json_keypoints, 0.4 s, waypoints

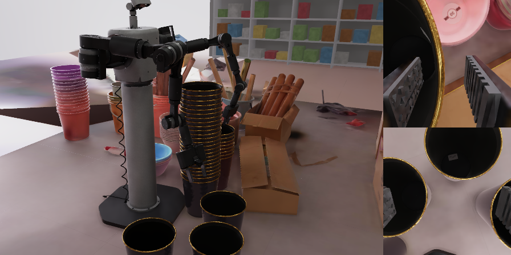R 489 -336 489, 38 -20 -90, -46 -89 0, 80. L 386 569 451, -31 8 -95, 26 96 0, 32. Camera 953 -1671 1252, -33 88 -34, 94 35 0
{"right": {"points": [444.1, -312.1, 597.6, 512.2, -291.9, 488.9, 466.3, -380.4, 489.3]}, "left": {"points": [423.3, 558.7, 564.6, 392.6, 593.9, 451.0, 378.9, 543.3, 451.2]}}

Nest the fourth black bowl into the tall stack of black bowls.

{"right": {"points": [444.2, -312.3, 597.7, 512.2, -291.7, 488.9, 466.3, -380.5, 489.3]}, "left": {"points": [423.1, 558.2, 555.5, 388.4, 577.7, 441.8, 383.1, 558.4, 441.9]}}
